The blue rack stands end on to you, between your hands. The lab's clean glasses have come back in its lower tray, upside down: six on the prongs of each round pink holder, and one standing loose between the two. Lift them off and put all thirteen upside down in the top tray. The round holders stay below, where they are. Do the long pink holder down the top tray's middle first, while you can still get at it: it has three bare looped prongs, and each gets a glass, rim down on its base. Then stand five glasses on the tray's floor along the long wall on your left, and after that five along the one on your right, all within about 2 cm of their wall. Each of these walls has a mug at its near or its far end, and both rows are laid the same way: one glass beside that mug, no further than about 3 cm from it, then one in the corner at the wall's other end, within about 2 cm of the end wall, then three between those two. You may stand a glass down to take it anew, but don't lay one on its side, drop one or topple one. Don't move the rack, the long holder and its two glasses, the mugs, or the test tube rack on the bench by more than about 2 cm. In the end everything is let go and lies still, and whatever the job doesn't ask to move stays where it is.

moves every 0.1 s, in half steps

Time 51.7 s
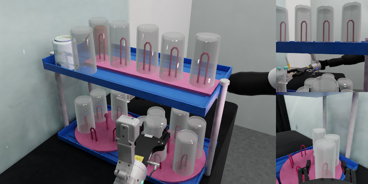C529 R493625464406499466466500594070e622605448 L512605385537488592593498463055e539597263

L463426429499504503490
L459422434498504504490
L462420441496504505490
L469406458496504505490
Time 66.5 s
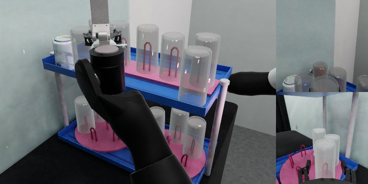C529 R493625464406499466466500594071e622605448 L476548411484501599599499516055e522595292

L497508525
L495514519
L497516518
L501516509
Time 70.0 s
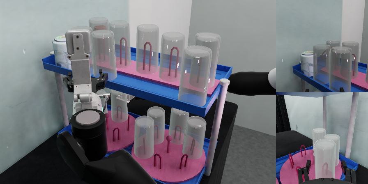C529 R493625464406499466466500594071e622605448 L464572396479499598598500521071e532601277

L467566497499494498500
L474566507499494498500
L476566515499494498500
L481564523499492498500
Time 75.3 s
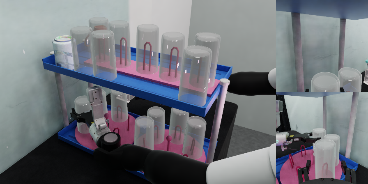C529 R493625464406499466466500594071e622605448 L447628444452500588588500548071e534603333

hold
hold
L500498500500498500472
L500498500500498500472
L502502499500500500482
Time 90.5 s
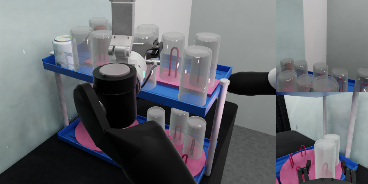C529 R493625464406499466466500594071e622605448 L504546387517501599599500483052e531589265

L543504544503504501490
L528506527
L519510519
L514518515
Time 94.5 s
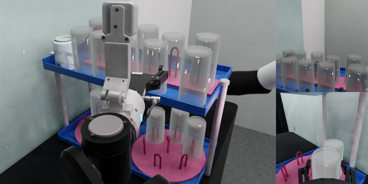C529 R479626459406499467467500594071e608601444 L502555369518500598598500482071e543589253

R494500499 L494500487
R497498499 L496500493
hold
hold
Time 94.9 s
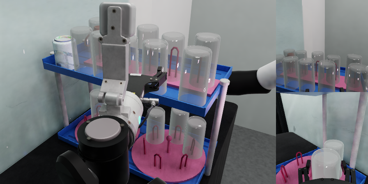C529 R478625459406499467467500594071e607601444 L502555367518500598598500482071e544589252

hold
hold
R498500501502500499472
R498500501502500499472
R498498501500500500482
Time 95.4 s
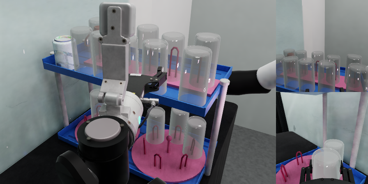C529 R478626459406500467467500594057e607601444 L502555367518500598598499482071e544589252

R501498502500500500487
R501480502498500501487
R501464502498500501487
R505438509498500504490
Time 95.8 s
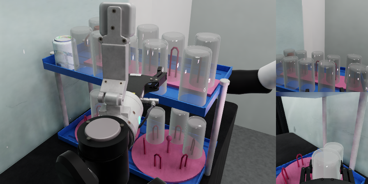C529 R479621459406500467467501594057e609601445 L502555367518500598598499482071e544589252

R509422515494500506490
R519416531496502505490
R526420543498500504490
R537422560
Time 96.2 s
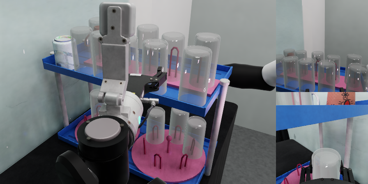C529 R483606466406497467467504594057e615600450 L502555367518500598598500482071e544589252

R541420566501500502490
R540412565506500501490
R538410559
R529398543503500501490
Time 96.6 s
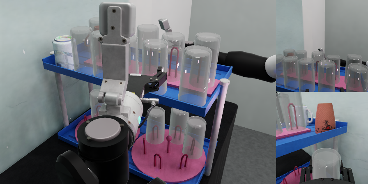C529 R491590479405499467467502595057e620594457 L502555367518500598598500482071e544589252

R523390533504500500490
R513380518
R509378511
R502380499503500501490
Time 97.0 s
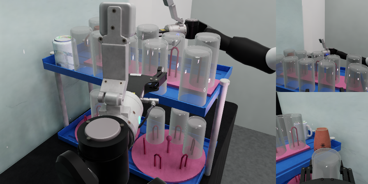C529 R493568482405501467467501595057e621587462 L502555367518500598598500482071e544589252

R497380495
R491392482
R486408473
R477436458
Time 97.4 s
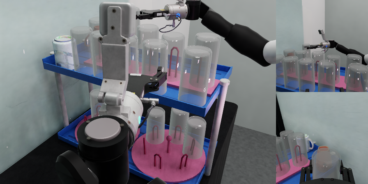C529 R491550479405501468468501595057e618581464 L502555367518500598598500482071e544589252

R473452449
R469472442
R467482438
R465500439
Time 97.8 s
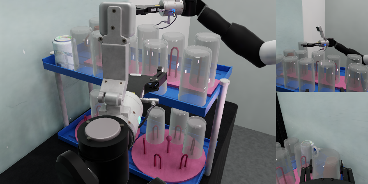C529 R484545468405500468468500595057e613582462 L502555367518500598598500482071e544589252

R469510446
R479512466
R485514476
R488520484
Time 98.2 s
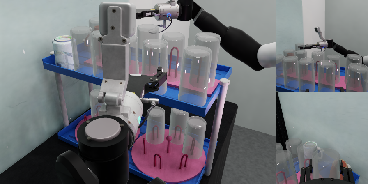C529 R480548462405500468468500595057e611584460 L502555367518500598598500482071e544589252

R490520483
R495518491
R497516495
R499516498
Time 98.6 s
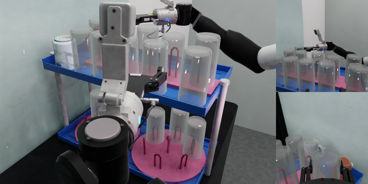C529 R479552460405500468468500595057e611586459 L502555367518500598598500482071e544589252

R499514498
R499514498
R499516498
R501512497
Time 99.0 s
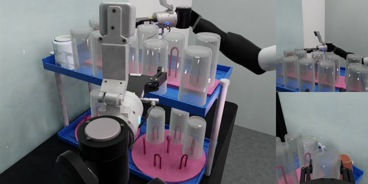C529 R479554460405500468468500595057e611587458 L502555367518500598598500482071e544589252

R501506497
R501504497
hold
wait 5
R499502498500498500516
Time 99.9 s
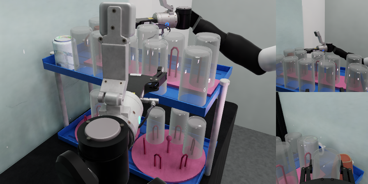C529 R479555460405500468468500595058e611587458 L502555367518500598598500482071e544589252

R499502498500498500516
R500498500500500500512
R500494500
R519494507
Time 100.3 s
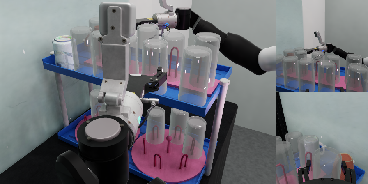C529 R480555460406500467467500594070e612588458 L502555367518500598598500482071e544589252

R537496515
R554506523500498500500
R564514519
R566524520500496500500
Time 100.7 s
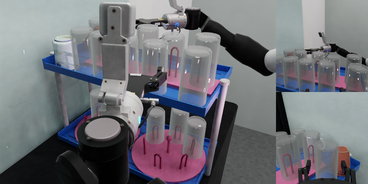C529 R491557463406500466466500594070e621590460 L502555367518500598598500482071e544589252

R566530511500494500500
R564538508500492500500
R563540506500490500500
R560544505500492500500
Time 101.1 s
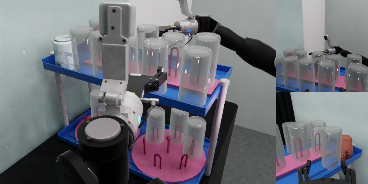C529 R504564464408500460460500592070e633592461 L502555367518500598598500482071e544589252

R558546502500492500500
R556550496502490499500
R553550495502490499500
R550552490500490500500
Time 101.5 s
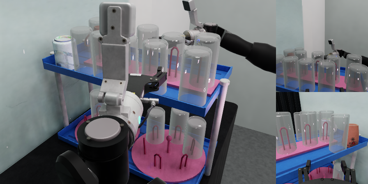C529 R515574463412500453453500588070e643594460 L502555367518500598598500482071e544589252

R548554487500490500500
R545556482499490498500
R543556478500492500500
R540556473500492500500
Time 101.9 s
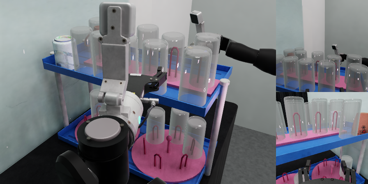C529 R523585458415500448448500585070e650596458 L502555367518500598598500482071e544589252

R537558472499490498500
R536556471500490500500
R534558472500492500500
R535560469499492498500
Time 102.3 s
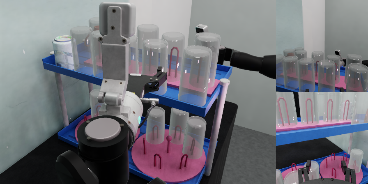C529 R531597452418499442442500582070e656598455 L502555367518500598598500482071e544589252

R534558467500490500500
R534558467500490500500e521496496
R532560468499492498500e520494497
R532562468501492497500
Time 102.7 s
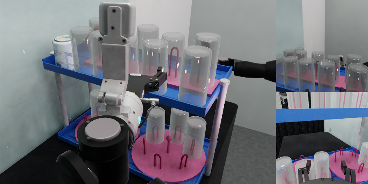C529 R537608445422499437437500578070e660598453 L502555367518500598598500482071e544589252

R531560467501490497500
R519536481
R516530483500496500500
R519532481501496502500e507492503
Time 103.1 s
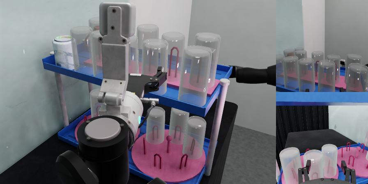C529 R541616441425500434434500575070e661599452 L502555367518500598598500482071e544589252

R520536478500494500500e506490506
R511526491
R507516493
R509514492500498500500
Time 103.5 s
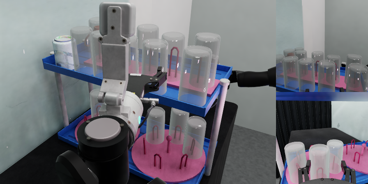C529 R544621438426500432432500574070e662598452 L502555367518500598598500482071e544589252

R509516492
R507514493e499490510
R507514493500496500500e498488513
R505514497
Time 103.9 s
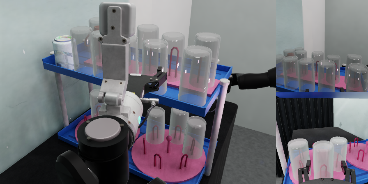C529 R546624436428500431431500572070e662597453 L502555367518500598598500482071e544589252

R505510497
R505508497
R503506498
Re498492508
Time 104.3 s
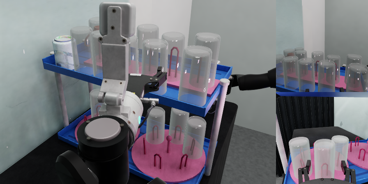C529 R546625435428500431431500572070e662597453 L502555367518500598598500482071e544589252

Re498492508
R499500506
R498498504
hold
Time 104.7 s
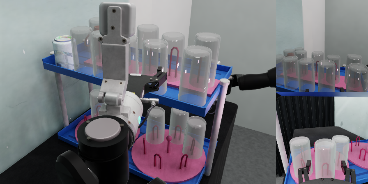C529 R546625435428500430430500572070e662596453 L502555367518500598598500482071e544589252

hold
hold
hold
R489500490
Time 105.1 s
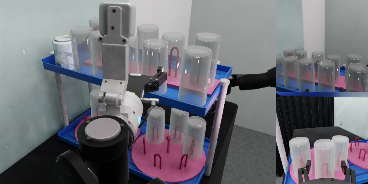C529 R546625435428500431431500572070e662596454 L502555367518500598598500482071e544589252

R477500479
R470498467
R471498468
R476498473
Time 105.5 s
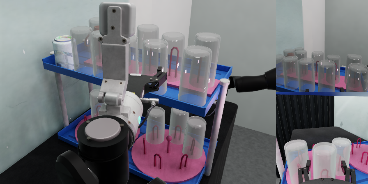C529 R541626430428500431431500572070e659598453 L502555367518500598598500482071e544589252

R483498480
R487498482e490498506
R486498485e490496506
R489500486
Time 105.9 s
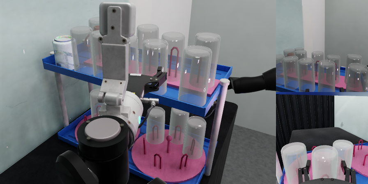C529 R538625427428500431431500572071e658599453 L502555367518500598598500482071e544589252

R490500487
R489500486
R490498487
R491498489
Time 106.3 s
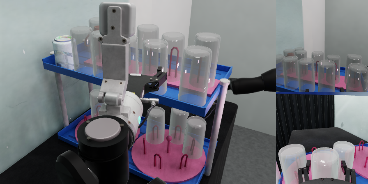C529 R536625425428500431431500572071e656599453 L502555367518500598598500482071e544589252

R495498491
R497500495
hold
hold
hold
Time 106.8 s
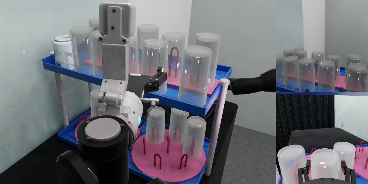C529 R535625425428500431431500572071e656600453 L502555367518500598598500482071e544589252

R501500497500498500472
R502500499500498500472
R502500499500498500482
R502500499500500500489
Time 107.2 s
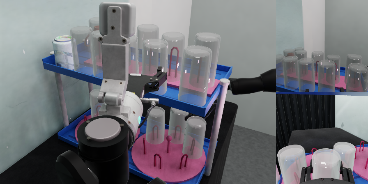C529 R535625425428500431431500572055e656600453 L502555367518500598598500482071e544589252

R502500499500500500489
R502500499500500500489
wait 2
R501482502
R499464503498500501490
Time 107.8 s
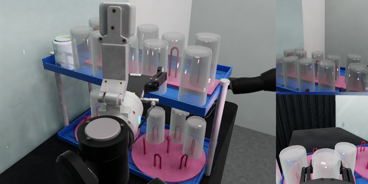C529 R536624424429500430430501571055e657599453 L502555367518500598598500482071e544589252

R503436512496500505490
R508418516494500506490
R521416530496498505490
R531420539498496504490
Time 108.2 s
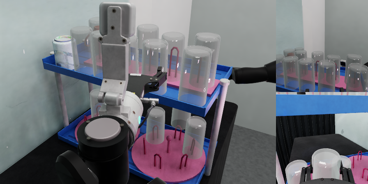C529 R538608429429496430430502571055e660593457 L502555367518500598598500482071e544589252

R540422557
R545422566503496501490
R543422563504496500490
R536418558504496500490
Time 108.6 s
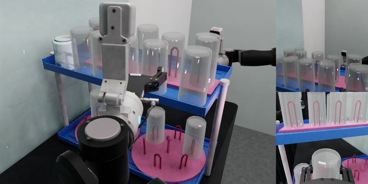C529 R547593441431496428428502569055e666582461 L502555367518500598598500482071e544589252

R525406544506494499490
R514394534507494500490
R504384521506492501490
R498382513504492502490
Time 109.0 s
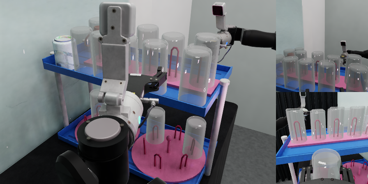C529 R550573447434500424425502566055e666574465 L502555367518500598598500482071e544589252

R495378503502492503490e478474518
R492380495502494503490e474476518
R496400482504494502490
R499416468502494503490
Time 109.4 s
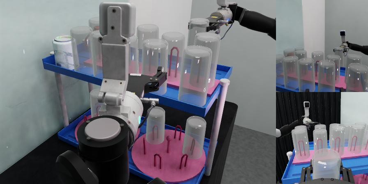C529 R549552446438501422422502562055e662570468 L502555367518500598598500482071e544589252

R501438452500496504490
R502454442500496504490
R510476435
R510484433
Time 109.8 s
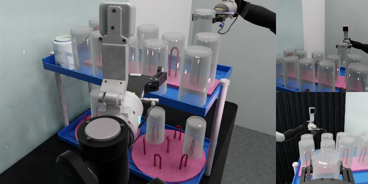C529 R549544434440500420420501560055e663568468 L502555367518500598598500482071e544589252

R515496432501498502490
R516502431
R517512436500498500490
R518516445
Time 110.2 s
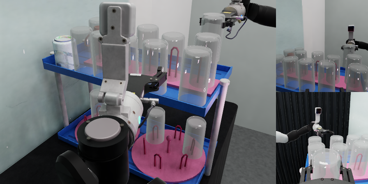C529 R553545420441499419419500559055e669562466 L502555367518500598598500482071e544589252

R513512464
R509516476
R506520480500498500490
R508520483
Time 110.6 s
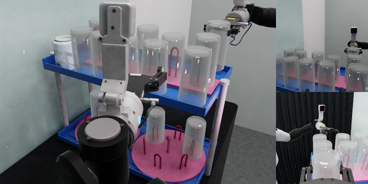C529 R555549415442500419419500558055e673557465 L502555367518500598598500482071e544589252

R504518491e508480498
R499518498
R498514501
R498510501
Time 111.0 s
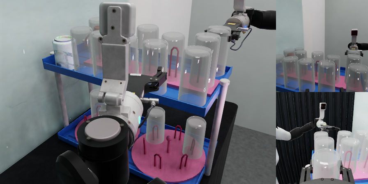C529 R555553414442500419419500558055e673555465 L502555367518500598598500482071e544589252

R498512501
R498512501
R498510501
R498506501
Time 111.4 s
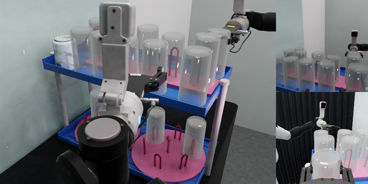C529 R555554414442499419419500558055e673555465 L502555367518500598598500482071e544589252

R498506501
R498506501
R498506501
R498506501
R498504501
R498504501
R498504501
R498504501e501526497
R498504501e499556494
